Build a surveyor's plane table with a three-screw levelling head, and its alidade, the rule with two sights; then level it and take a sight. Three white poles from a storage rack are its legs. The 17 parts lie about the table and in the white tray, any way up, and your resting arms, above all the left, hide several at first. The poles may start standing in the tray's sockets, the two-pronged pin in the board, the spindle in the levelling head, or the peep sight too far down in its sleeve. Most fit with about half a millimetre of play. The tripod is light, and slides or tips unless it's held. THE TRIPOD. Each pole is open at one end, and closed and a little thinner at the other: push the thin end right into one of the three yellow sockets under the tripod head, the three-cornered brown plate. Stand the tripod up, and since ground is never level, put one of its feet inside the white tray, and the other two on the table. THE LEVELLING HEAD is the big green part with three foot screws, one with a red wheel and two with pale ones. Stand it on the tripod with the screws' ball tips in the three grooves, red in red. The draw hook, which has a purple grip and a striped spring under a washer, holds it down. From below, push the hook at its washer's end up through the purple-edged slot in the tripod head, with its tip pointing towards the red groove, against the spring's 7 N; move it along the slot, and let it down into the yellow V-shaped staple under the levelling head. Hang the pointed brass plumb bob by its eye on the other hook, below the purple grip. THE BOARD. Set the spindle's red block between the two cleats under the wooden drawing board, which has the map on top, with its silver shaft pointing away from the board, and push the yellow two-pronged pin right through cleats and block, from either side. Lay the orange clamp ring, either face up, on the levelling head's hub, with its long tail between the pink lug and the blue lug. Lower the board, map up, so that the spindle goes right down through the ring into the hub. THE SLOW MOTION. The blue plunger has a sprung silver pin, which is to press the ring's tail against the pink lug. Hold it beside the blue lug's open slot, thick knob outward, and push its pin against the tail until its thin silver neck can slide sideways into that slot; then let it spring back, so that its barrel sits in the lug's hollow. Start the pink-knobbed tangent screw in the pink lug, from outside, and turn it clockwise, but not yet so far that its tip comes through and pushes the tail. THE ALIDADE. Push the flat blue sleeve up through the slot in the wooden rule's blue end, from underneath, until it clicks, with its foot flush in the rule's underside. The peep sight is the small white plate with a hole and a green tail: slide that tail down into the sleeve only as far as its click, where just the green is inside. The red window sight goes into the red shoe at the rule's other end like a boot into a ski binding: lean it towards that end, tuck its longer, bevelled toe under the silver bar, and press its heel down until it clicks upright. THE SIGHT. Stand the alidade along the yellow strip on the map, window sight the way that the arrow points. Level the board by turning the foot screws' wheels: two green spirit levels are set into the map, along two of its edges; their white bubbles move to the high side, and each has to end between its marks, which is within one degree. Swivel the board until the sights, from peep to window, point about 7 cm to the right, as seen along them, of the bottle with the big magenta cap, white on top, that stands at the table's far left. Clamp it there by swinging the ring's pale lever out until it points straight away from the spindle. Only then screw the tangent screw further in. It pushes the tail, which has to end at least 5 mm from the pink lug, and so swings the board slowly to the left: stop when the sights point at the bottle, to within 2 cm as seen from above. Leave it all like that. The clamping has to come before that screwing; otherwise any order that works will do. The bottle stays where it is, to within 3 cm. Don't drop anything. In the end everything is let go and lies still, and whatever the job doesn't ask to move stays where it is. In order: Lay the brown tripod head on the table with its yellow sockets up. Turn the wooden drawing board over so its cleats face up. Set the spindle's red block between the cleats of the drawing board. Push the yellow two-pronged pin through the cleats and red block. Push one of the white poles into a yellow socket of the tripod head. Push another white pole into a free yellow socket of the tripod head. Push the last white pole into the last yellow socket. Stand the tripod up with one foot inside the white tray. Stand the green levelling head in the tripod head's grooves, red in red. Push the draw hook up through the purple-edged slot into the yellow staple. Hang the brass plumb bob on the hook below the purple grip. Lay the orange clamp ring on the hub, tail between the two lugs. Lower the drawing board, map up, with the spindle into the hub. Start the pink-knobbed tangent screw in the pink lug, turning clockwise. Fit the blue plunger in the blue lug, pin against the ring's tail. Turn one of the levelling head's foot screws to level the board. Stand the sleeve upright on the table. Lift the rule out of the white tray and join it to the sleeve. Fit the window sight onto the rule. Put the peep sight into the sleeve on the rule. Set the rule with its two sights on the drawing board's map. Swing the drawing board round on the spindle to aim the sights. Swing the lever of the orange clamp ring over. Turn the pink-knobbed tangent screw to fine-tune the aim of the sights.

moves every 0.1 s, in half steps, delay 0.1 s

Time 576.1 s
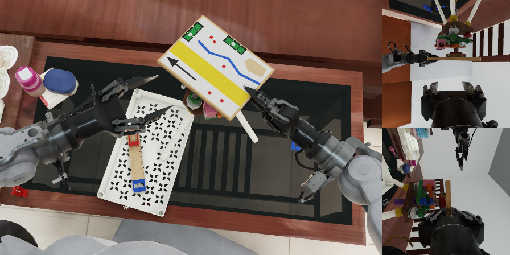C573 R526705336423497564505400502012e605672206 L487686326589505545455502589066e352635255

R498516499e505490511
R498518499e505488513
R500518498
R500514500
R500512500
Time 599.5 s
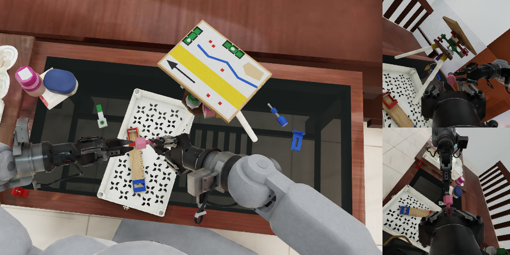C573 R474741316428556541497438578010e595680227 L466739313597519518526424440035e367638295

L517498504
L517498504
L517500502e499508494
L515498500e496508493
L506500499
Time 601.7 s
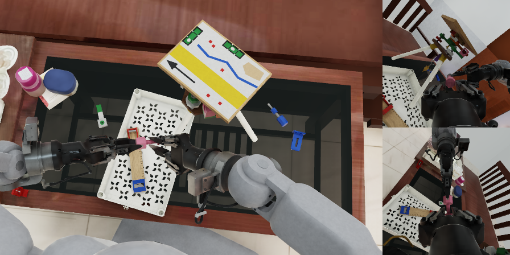C573 R474741316428556541497438578018e596679227 L470739314597518518526425439026e367640295

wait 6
R529478484
R557456467
R542466479
R506486492
R495498495
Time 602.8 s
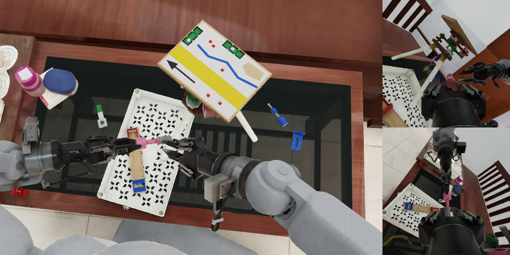C573 R482735313428556541497438578018e601674220 L470739314597518518526425439026e367639294

R497500497
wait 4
R541486490517504502508 L493450520493498498490
R581470479533510502508 L486400541486496495490
R605474481541514500506 L495378559474492488490
R593468493548514500500 L512384555458490482490
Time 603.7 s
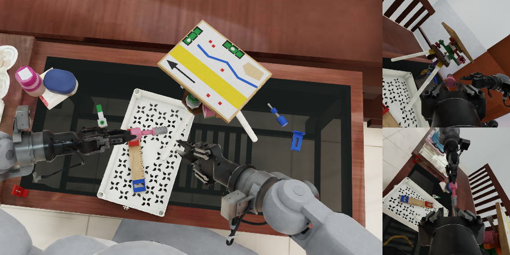C573 R493731311430547554501425566025e606670209 L468727319597518518525418448026e363632290

R594476505547518498500 L527418542449490478490
R588482514547520498500 L535450530445490477490
R576490524544520495500 L544482511443492478490
R568498530540520494500 L550498502443492478490
R550498533532516496500 L549510483452496481490
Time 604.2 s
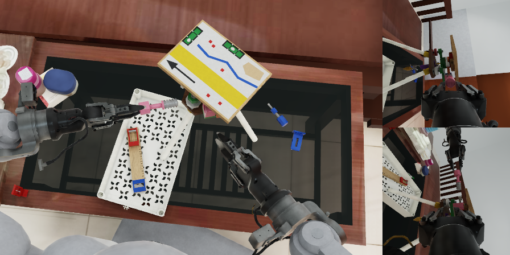C573 R515723315442517580507404526025e608667194 L476713327597509521509400498026e362629288

R538504534525516494500 L544518470464498487490
R525504539523514494500 L547514482480498493490
R514506540520512497500 L554508494493500498490
R512506524512508497500e481528505 L533500502
R508506506e493512496 L513494501e499508496
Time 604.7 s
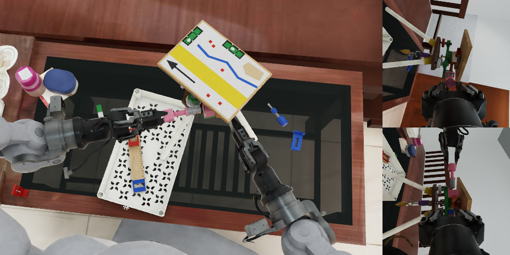C573 R521723324453500588505400503025e603675196 L488716323598506521501402520026e366636294

R504502501 Le496504491
hold
hold
hold
hold
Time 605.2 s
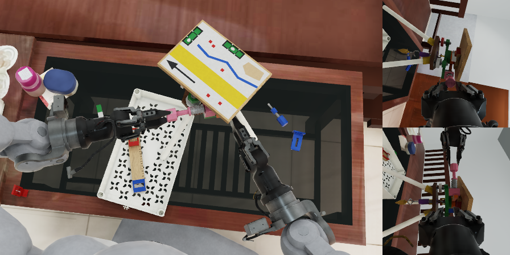C573 R522723324453500588504400502025e602676196 L489716324598505521501402520026e366637294

R492502510498502500500
R485504520
R483500521499502502500
R490500519
R494500510
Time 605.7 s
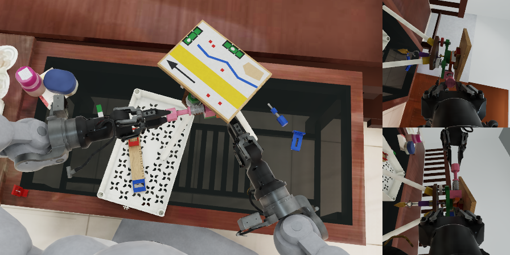C573 R519724327454501589505400504025e601678198 L489716324598505521501402520026e366637294

R499500511
R499500513
R496498516
R496500516
R497500513
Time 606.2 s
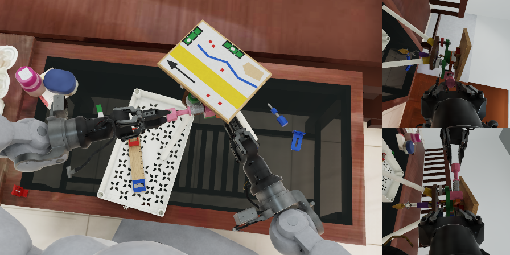C573 R517724330454501589505400504025e600680200 L489716324598505521501402520026e366637294

R500500508
R503500505
R503500503
hold
R502498501500502500474
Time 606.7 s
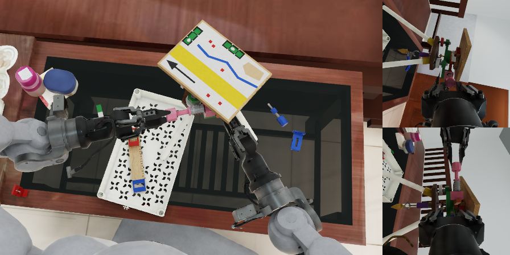C573 R517724331454501589505400504025e599681201 L489716324598505521501402520026e366637294

R502498501500502500474
R500498500500500502485
R500498500500500502491
R500498500500500500491
R500498500500500500491
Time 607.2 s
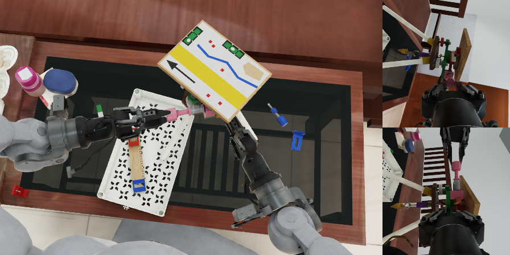C573 R517724332455501589505400504010e599681201 L489716324598505521501402520026e366637294

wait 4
L498500500498502500490
L498500500498504500490
L501500506
L506500507
L509500504
L509498504
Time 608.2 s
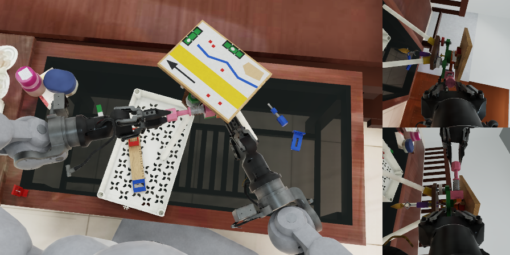C573 R517724332455501589505400504010e599681201 L489716324598506520502402520026e366637294

L509500502
L511500501
L511500501
L511500501
L506500500
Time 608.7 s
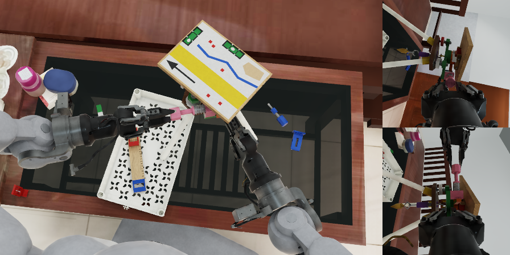C573 R517724331455501589505400504010e599681201 L491716324598506520501402520026e367638295

hold
hold
hold
L502500500541504508490
L506500500585508517490
L509500502596508519490
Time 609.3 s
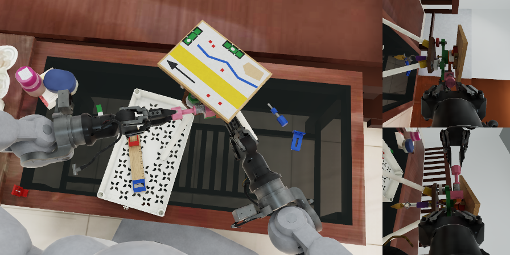C573 R517724331455501589505400504010e599681201 L492716325598506519506400497026e367638295

L511500501596508519490
L511500501596506519490
L508498500595506517490
R496500499 L506498499595508517490
R496500499 L506498499596508519490e495508489
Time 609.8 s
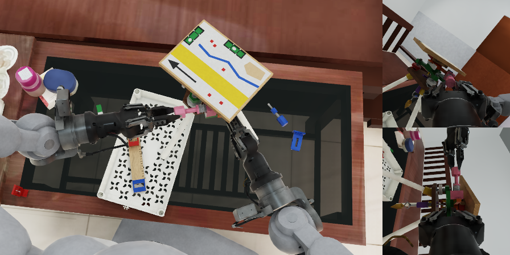C573 R518724332455501589505400504010e599680201 L493716325598507518519446418026e367639295

R496500499 L503498497596506519490e485520473
R495500497 L501496498600506518490
R493500498 L501494496606508518490
R496500499 L501494496615510520490e491514480
R496500499 L503494495623510522490e491514482
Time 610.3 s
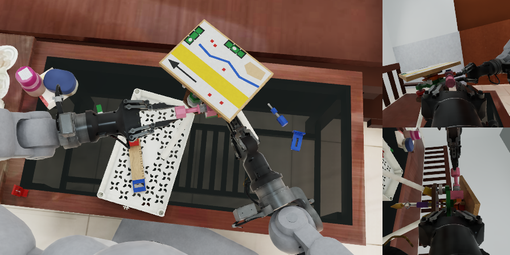C573 R518724332456501590505400504010e599680201 L494716326598509519516524404026e365641292

R496500499 L502492493630510522490
R496500499 L504492491634512521490
L500500500500500500490
L500500500500500500490
L500498498526502506490
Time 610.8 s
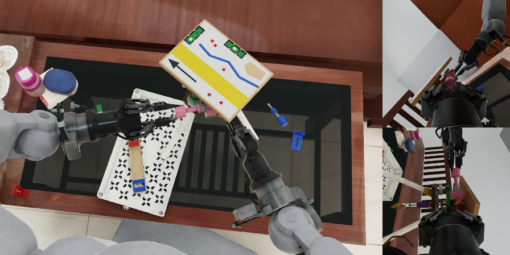C573 R518724332455501590505400504010e599680201 L494717326598509520507573432026e364643290

L498500499509502502490
hold
hold
hold
hold
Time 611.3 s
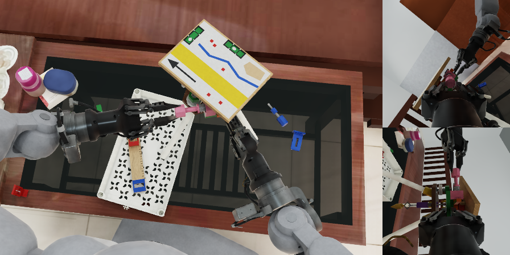C573 R517724332455501589505400504010e599681201 L493716326598509520505578438026e364642290

hold
L498500499
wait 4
R500500500500500500515
R500500500500500500515
R502500500500500500512
R513510501
R513510503
R509506502
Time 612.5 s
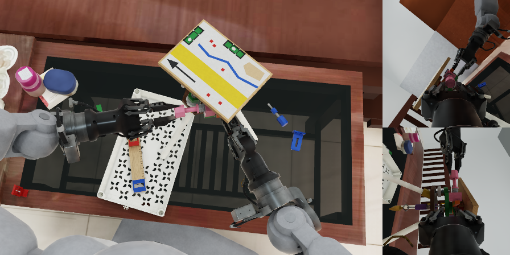C573 R516723331454500589506400503023e599681201 L493716326598509519505578438026e364642290

R504504501
R504502501
hold
hold
hold
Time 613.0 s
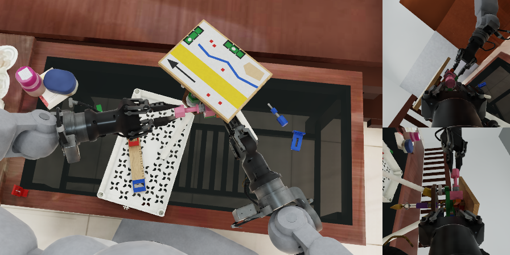C573 R517724332455501589505400503023e600680201 L493716326598509519505578438026e364642290

hold
R518500464500500500513
R535500429500500500513
R549536448474502511508
R550564487451502525500
R558566518445506527500
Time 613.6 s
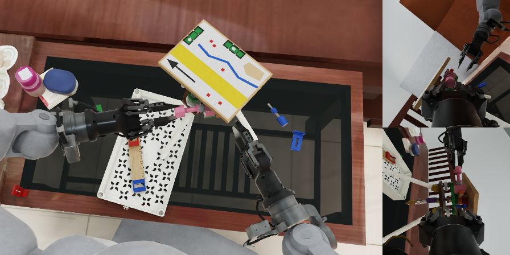C573 R525730323455511589512402518035e603674194 L493716326598509519505578438026e364642290

R564574531442510525500
R562574534442514525500
R563576535442518523500
R561576536444522523500
R563576537445526520500
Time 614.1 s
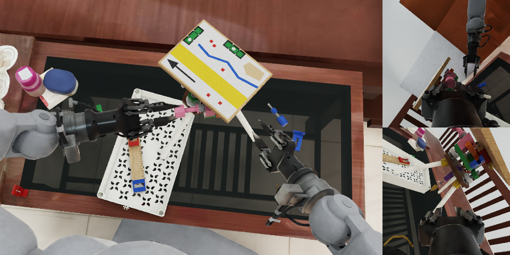C573 R541752329459548577539433563035e605672199 L493716326598509519505578438026e364642290

R565580535444530516500
R568578538444534514500
R565576537447538512500
R567576536449540509500e463532580
R555566529458534507500
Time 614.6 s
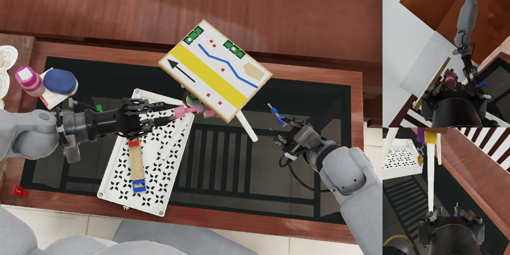C573 R557774336470579554568478570035e600677216 L493716326598509519505578438026e364642290

R548554527468530504500
R541546516472524503500
R533538516478520502500
R523520511487512499500
R507506504
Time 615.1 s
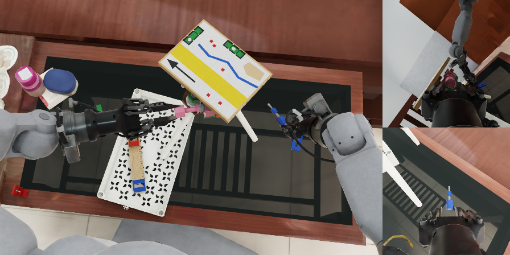C573 R566786341477590537583497556035e592681231 L493716326598509519505578438026e364642290

hold
hold
hold
hold
hold
R497514505
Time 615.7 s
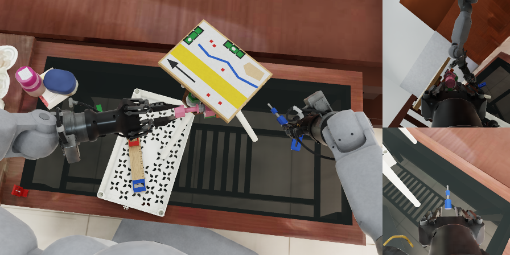C573 R567786341478590537583498556035e591681233 L493716326598509519505578438026e364642290

R496524509
R496526507502500501500
R499522504
R502516500
R499510504
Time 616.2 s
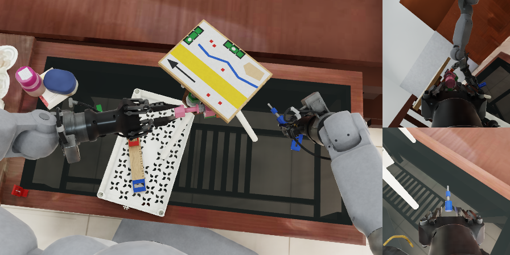C573 R566791343477590537583498555035e589683235 L493716326598509519505578438026e364642290

R499514504
R499516504e496496516
R500516502e498494515
R503512503
R501506504
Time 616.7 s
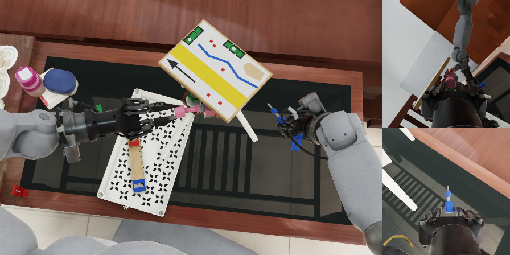C573 R565794344477590537583498555035e588683237 L493716326598509519505578438026e364642290

hold
hold
hold
R500502502500500500465
R500502500500500500465
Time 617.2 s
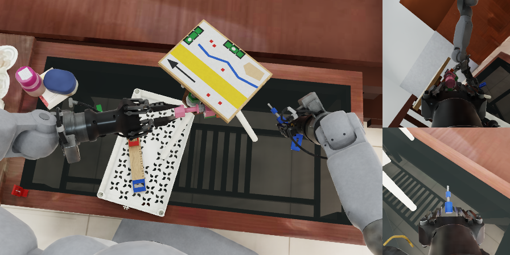C573 R565794344477590537583498555029e587683238 L493716326598509519505578438026e364642290

R500500500500500500477
R500500500500500500481
R500500500500500500481
R500500500500500500481
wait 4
R500460498502498500490
R497418497
R480398495523476502490
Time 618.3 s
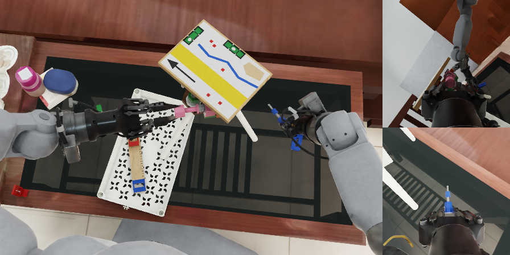C573 R566790343478590537583498556020e590681235 L493716326598509519505578438026e364642290

R456400489544454503490
R457420461546450501490
R451420463548452500490
R453418469550456495490
R456420466552458493490
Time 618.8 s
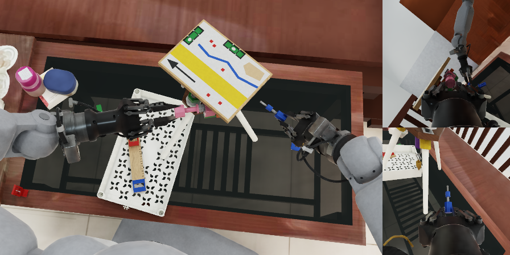C573 R558765339459571558557470577020e603673216 L493716326598509519505578438026e364642290

R454420464554460492490
R459420467556466492490
R458422465557470489490
R458422465557472489490
R458422465559476487490
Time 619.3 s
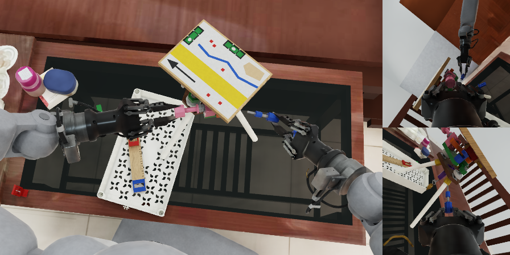C573 R547743332443540572527426562020e608668202 L493716326598509519505578438026e364642290

R460422467561480486490
R460420467561484486490
R466422472562490486490
R470440487549494489490
R472458503533496493490
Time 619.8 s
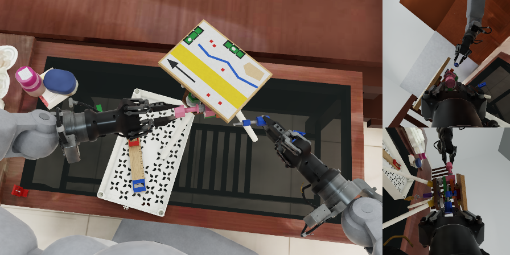C573 R537722324434506575508401515019e607668195 L493716326598509519505578438026e364642290

R482476525517500496490
R491496535
R496500526
R503498512
R505502503
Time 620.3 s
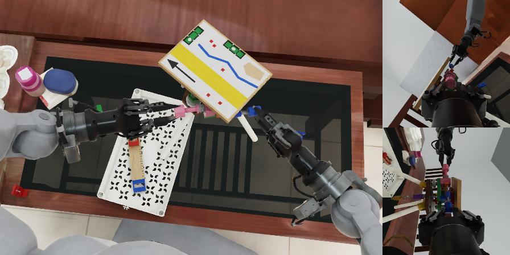C573 R533718329434499575506400504019e605672198 L493716326598509519505578438026e364642290

R503500503
R503500503
R503500503
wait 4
R495500503500498502490
R489500507
R485498504502498500490
